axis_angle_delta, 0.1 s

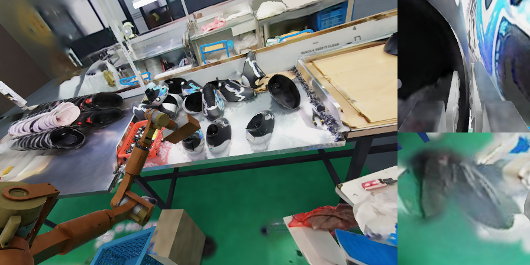R 514 -427 -284, 32 2 -95, 2 -100 -1, 84. L 812 551 87, 47 -10 -88, 48 -81 34, 5. Base. Head 36 46. Camera 329 21 675, 55 56 -62, 48 -82 -32

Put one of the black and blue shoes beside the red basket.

right position: 0.0 0.0 0.0
left position: -0.3 -0.2 0.3; rotation: -0.24 0.97 0.05 0.8; gripper: 0.0
base: 0.0 0.0 0.0
head: -0.1 0.0
